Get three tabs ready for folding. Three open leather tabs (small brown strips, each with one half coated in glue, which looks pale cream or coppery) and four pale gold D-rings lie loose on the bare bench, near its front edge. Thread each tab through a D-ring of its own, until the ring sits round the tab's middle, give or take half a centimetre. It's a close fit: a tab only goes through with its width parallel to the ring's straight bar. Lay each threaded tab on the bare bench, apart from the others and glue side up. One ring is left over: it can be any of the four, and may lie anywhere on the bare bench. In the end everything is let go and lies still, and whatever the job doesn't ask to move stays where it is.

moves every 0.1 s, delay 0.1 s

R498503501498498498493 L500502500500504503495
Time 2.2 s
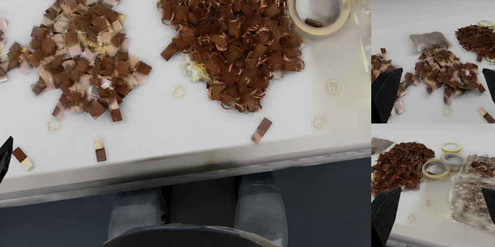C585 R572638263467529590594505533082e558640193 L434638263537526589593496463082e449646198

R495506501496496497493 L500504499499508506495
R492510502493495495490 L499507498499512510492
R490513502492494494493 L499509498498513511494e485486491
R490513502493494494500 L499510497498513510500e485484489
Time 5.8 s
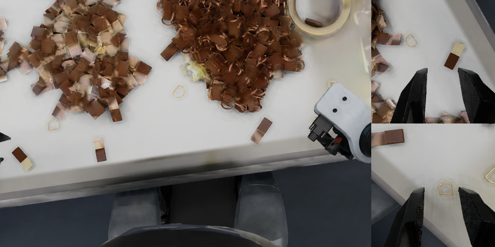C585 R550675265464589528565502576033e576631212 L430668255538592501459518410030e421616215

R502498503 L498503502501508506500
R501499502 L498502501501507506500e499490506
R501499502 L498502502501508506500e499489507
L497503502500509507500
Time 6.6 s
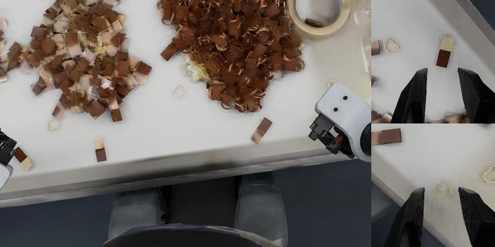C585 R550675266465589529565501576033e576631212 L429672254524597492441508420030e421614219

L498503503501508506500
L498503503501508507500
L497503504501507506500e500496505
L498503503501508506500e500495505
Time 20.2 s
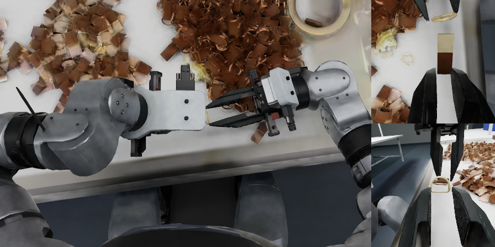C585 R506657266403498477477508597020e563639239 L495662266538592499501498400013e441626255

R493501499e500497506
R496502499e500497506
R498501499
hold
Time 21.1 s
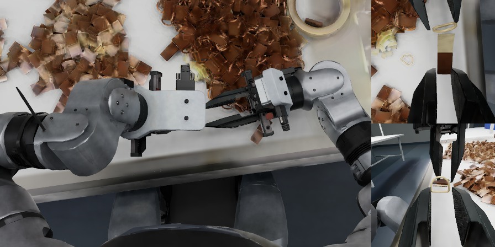C585 R504658266403498476476509597020e563639240 L495662266538592499501498400013e441626255

R497501500
R497501499
R497501498
R498501497
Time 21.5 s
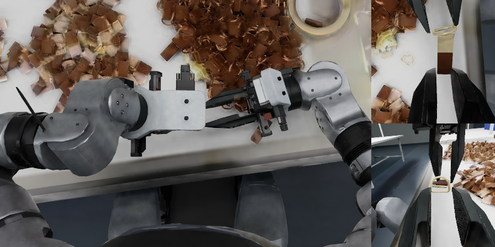C585 R504658266403498476476509597020e563639240 L495662266538592499501498400013e441626255

R498501495
R499501495
R499502496501502500490e505496499
R499503497501504500490e506496498
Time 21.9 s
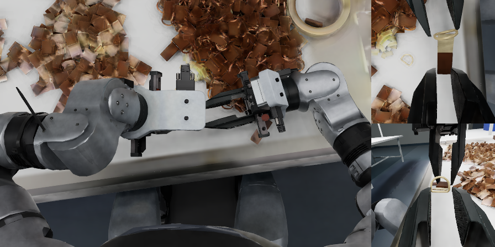C585 R503658265403498477477508597020e563639239 L495662266538592499501498400013e441626255

R498501498501505500490
R496499499502505501490
R497501499501504500490
R497502499501504499490
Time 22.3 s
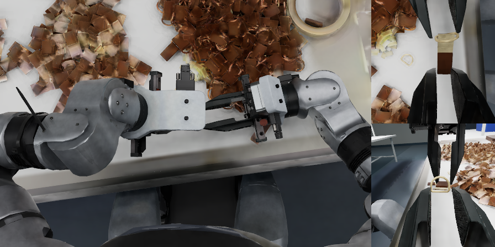C585 R502658265402498483483507598020e565638238 L494662266538592499501498400013e441626255

R499502499
R499501498
R500502498
R500502498
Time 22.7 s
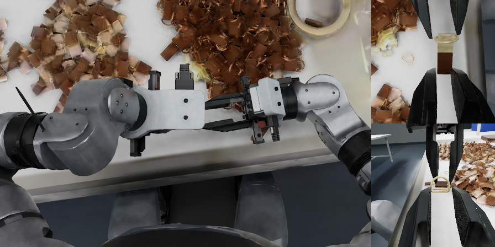C585 R502658265401498486486506599020e565638238 L494662266538593499501498400013e441626255

R500502498
R500501498
hold
hold
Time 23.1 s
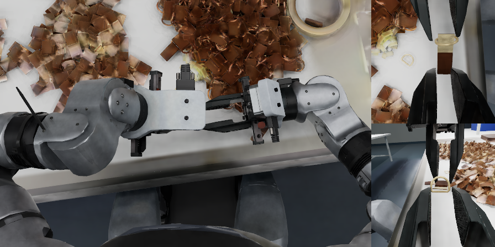C585 R502659265401499486486506599020e565638237 L495662266538592499501499400013e441626255

hold
hold
R499502500501503500490
R497503501502506500490
R495502501503507500490
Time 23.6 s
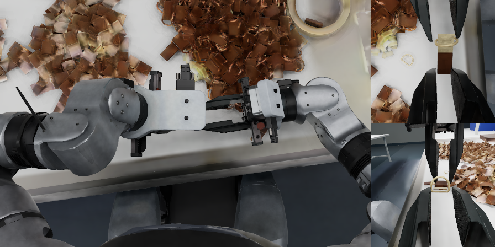C585 R501659265401499488488506599020e566638237 L495662266538592499501498400013e441626255

R494500501503508500490
R496500501503505500490
R495500501502504501490
R494500501502504501490
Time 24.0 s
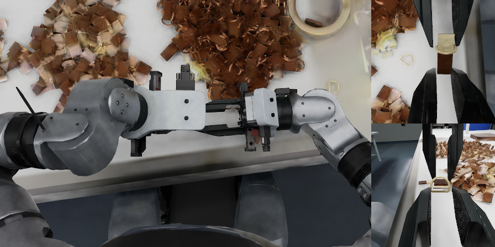C585 R500660265400500496496503600020e566639234 L495662266538592499501498400013e441626255

R495500500502503501490
R495499499502502501490
R495499499501502501490
R496499499
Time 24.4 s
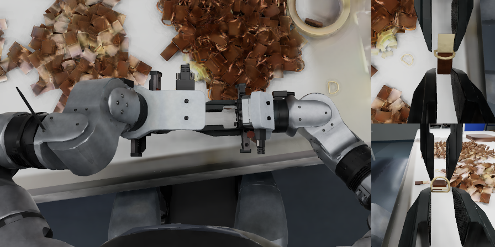C585 R498661265400500500500502600020e566640233 L495662266538592499501498400013e441626255

R497499499
R498499499
R498499499
hold
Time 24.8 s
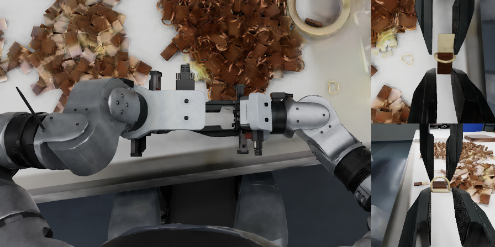C585 R498660265400499500500502600020e566640233 L495662266538592499501498400013e441626255

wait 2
R500500500500500500514
R500500500500500500514
R500500500500500500511
hold
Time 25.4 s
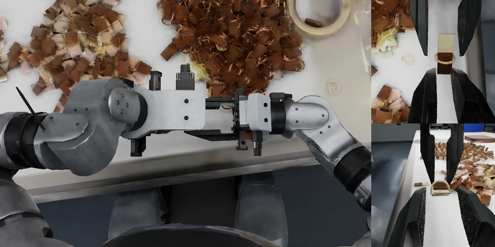C585 R498660265400499500500502600032e566640233 L495662266538592499501498400013e441626255

hold
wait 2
R503499500 L497505498
R507498500 L494510496500500502490
R507498500 L494510496
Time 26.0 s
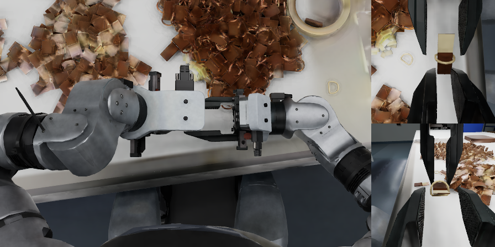C585 R498660265400499500500502600032e566640233 L494663265538593499501498400013e441626254

R510497502 L496511496
R512496503 L497514495500500502490
R514495503 L498516494
R514495503 L498517494500501502490
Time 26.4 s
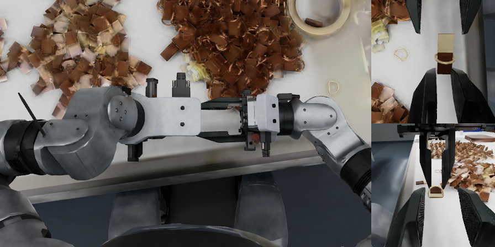C585 R501660265400499500500502600032e568639232 L492667264536593499501498400013e440628252

R514495502 L498517493500501502490
R512495503 L499514495
R511496503500502499500 L496514497e496499497
R510497503500502498500 L494515497500500502490e493497496
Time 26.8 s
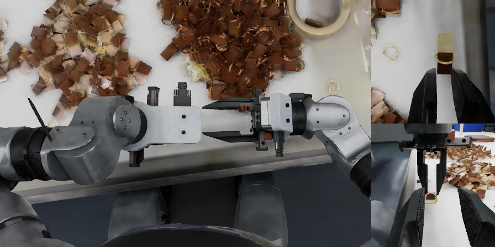C585 R505659265400499500500502600032e570637231 L492672263534594501501501400013e439630250

R510498502499503497500 L492517493
R510498503499503498500 L494517494
R508498503499503498500 L494513495
R508497504499503497500 L492508498
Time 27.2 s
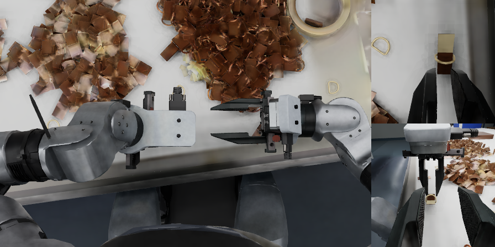C585 R508658264400502501501502600032e572635230 L490676261533594499500499400013e437629248

R508497504498504496500 L487506499
R509496504497504495500 L484506498
R508496504498504496500 L487505498
R506496506498504495500 L488504498499501501490
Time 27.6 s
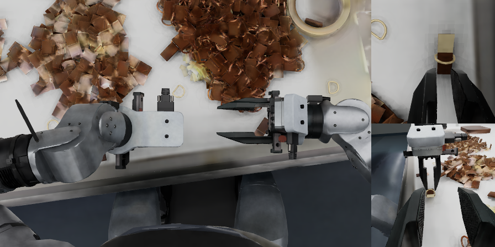C585 R510657265400508504505504600032e575631230 L484678262532595500501500400013e432627245

R503497508498505494500 L486505498
R503498508497505494500 L484506497
R502498507498504495500 L488505497499500501490
R498500509498504494500 L489504498499500503490
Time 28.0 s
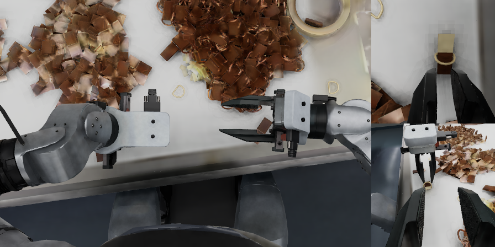C585 R511657266401514508509507599032e577628229 L480679262531595500501500400013e430624242

R495501511498505492500 L486505498499500505490
R493503511497506490500 L486505498499500506490
R492506508496506488500 L489504499500500506490
R492507507496506488500 L493503498499500504517
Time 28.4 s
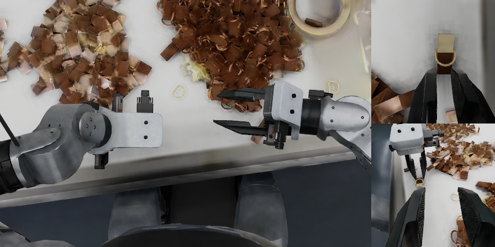C585 R508657269404522514516508598032e577626231 L476680261527596500500500400013e428623242

R492507507496506488500 L495503497499499503517
R493508507496506489500 L495497497499499502512
R493507508496506489500e498501506 L494492500
R493508508496507489500 L496491499500504501500
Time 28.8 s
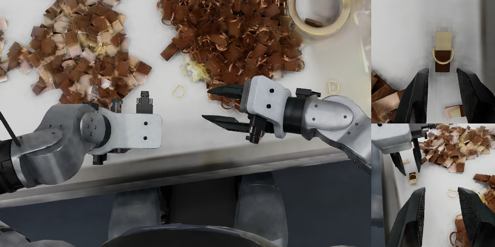C585 R505660271409537519525510596032e577625234 L474679262523597501501500400028e428622242

R493506509496507489500 L499493497500510501500
R494505509497507489500 L499495496500516502500
R494505508496507489500 L498494496501520503500
R495507506495506489500 L496494495501522503500
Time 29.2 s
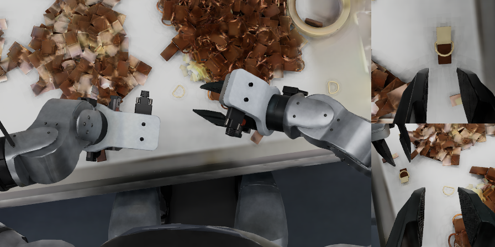C585 R502662274416549525534510594032e575625237 L474676262522598498485502401028e428618243

R496508505495506489500 L494494495501522503500
R497508505495507489500 L493495494501522503500
R497508505496507489500 L492495495501522503500
R497508505496506489500 L491497496501522503500
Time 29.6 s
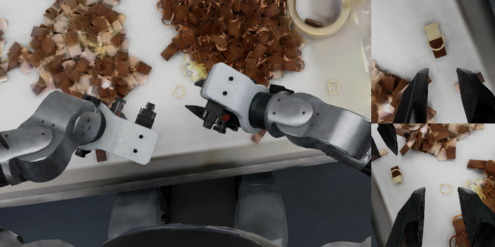C585 R500664275424559527540510591032e573626241 L473674261518598496462503407028e427613243

R497508506496506489500 L490497496501522503500
R498508506495506489500 L489498496501522503500
R499509506495507489500 L489499496501522503500
R501506505497505492500 L492501497500514502500
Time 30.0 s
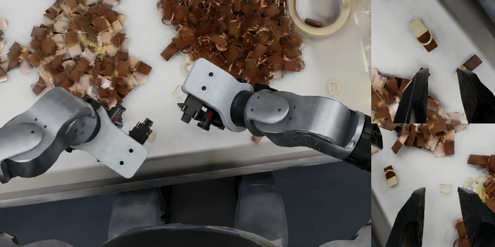C585 R497667276435570529548508587032e568628247 L469672260513599494436504423028e426610242

R501505505497505492500 L492501498500514502500
R500505506498505492500 L491501498501514503500
R499504506498504493500 L491501498501513503500
R501504506498504493500 L492502497500512502500
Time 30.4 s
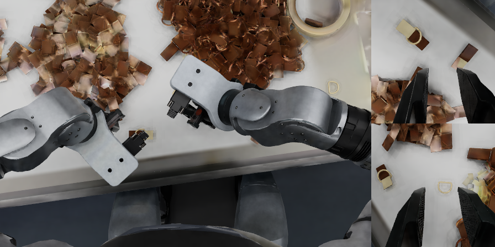C585 R496669277441575529552507585032e564629250 L468672260510599493425503433028e425608241

R501504506498504493500 L491502498500512502500
R500504505498504494500 L491502498501513502500
R501502504498503495500 L493502498500509502500
R500502505498503495500 L494502498500509502500
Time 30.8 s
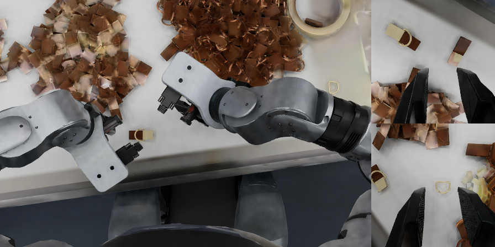C585 R496671277448580530556505583032e560630253 L466672260508599494416503446028e425608241

R499502505498504495500e488504505 L493503498500509502500
R499503505498504494500e487505505 L493503498500511502500
R501501505499504495500 L493503498500510502500
R502502506499504495500 L493504498500510502500
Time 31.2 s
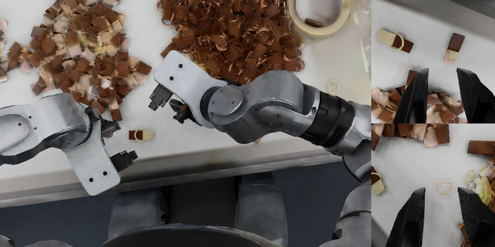C585 R495673278454584529559504581032e556631254 L464673259505600494410502457028e425607241

R500501506499504495500 L494505498500510502500
R499502506499504495500 L494506498500511502500
R500502504499503495500 L496505498500510501500
R501503503498502495500 L497505498500509501500
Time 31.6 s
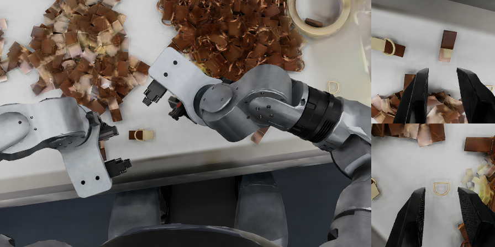C585 R494674279460587530562502578032e553632255 L462674259502600495405500469028e425608241

R500502503498502495500 L498505499500509502500
R500501503499502497500 L498504499500506501500
R501500502e495503500 L497503499
R500498502e497503499 L497502498
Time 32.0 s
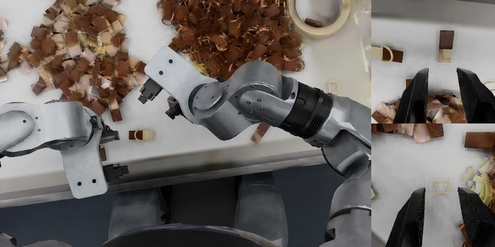C585 R495675279465589529564500577032e551632256 L462675259501600496402500479028e426608242

R501497504 L498502498
R500496505 L498501498
R501497505 L498501498
R500497504 L498501498
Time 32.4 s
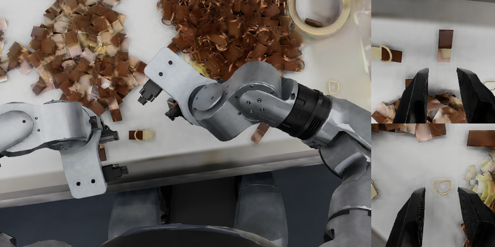C585 R494675278465589528564501577032e550633256 L462675259501600496402500479028e426608242

R500498503 L499501498
R500499502
hold
hold
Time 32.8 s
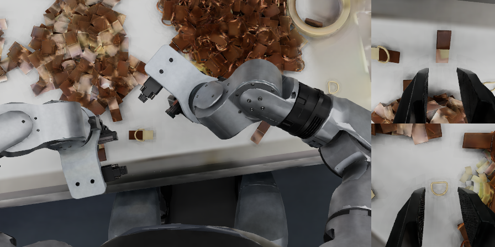C585 R495675279466589529565500576032e550633256 L461675259500600496402499479028e426608242

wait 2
R498504500500498500496 L500505498500501500500
R496509500500496500500 L500509496500502500500
R497512501500495499500 L500512497500503500500
R499514500500495499500 L501512499501504500500
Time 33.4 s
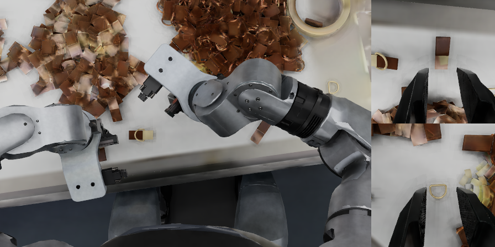C585 R494677280465589528562500578029e550633256 L462678257501600494402499480028e426609242

R500512498500497499500 L500511500
R500509497 L500509500
R501507496 L500505500
R500505496 L500502501
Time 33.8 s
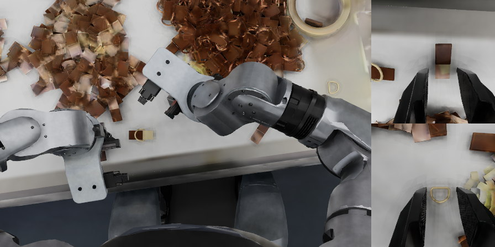C585 R494680280465589528560499580029e549633256 L462680257500600495402500483028e426611242

R500503497499500500471 L500502501500500500472
R500503496499500500471 L500502500500500500472
R501503497499500500481 L501501500500500500485
R500503497499500500481 L501501499500500500487
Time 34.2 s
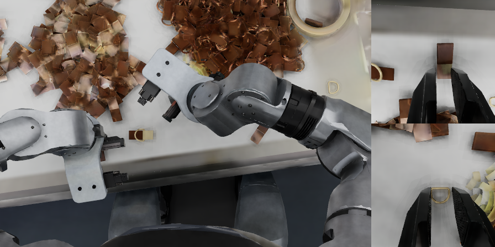C585 R493680279464589528560499580020e549633256 L462680257500600495401499483014e426611242

R501503497499499500481 L500502500500500500487
R502503498 L501502500500500500487
R501501497 L501499500
R502498498 L501496500
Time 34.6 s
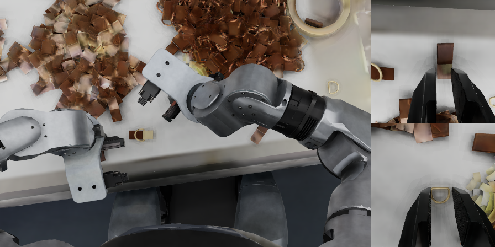C585 R493680280463589528560499580020e550633256 L462680257500600495401499483014e426611242

R502494497500497503490 L502491500499495499490
R502489496500495508490 L504486501499491498490
R501484499502493513490 L508483502498486497490
R497480501504491517490 L510483503498484497490
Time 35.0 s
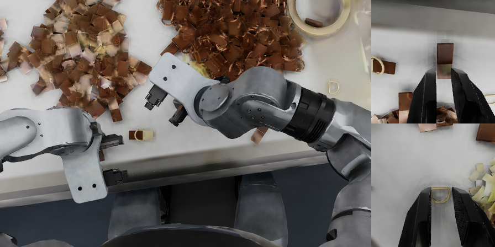C585 R495679277459588525557503582020e553633255 L462678257501600494403500476014e425610242

R496481502505492515490 L509486503498486497490
R496482501505492516490 L509486503499485497490
R497482499504491516490 L511486504499484497490
R499484500504492514490 L511487504499486498490
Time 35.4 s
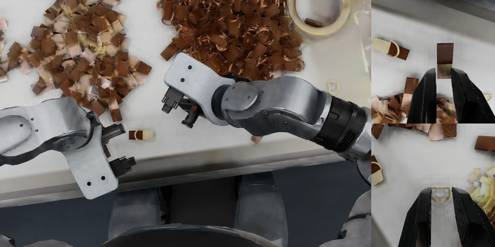C585 R496674277441578522547511587020e562630251 L465673258506600492411502455014e425608241

R498483499505491515490 L511487505498485498490
R499483499505491516490 L512487505498484497490
R500484500505492514490 L512488504499486497490
R500483499505491515490 L512489504499486497490
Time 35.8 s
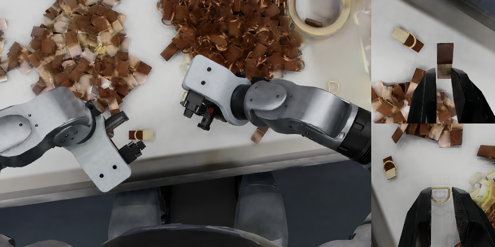C585 R497670275427566517536516592020e568629246 L468669259510599491421503439014e425607242

R502483498505491516490 L514488505499485497490
R504485500504493514490 L512489505499486497490
R503483500505492514490 L513489505498486497490
R504482501505492515490 L513489505498485497490e504507506
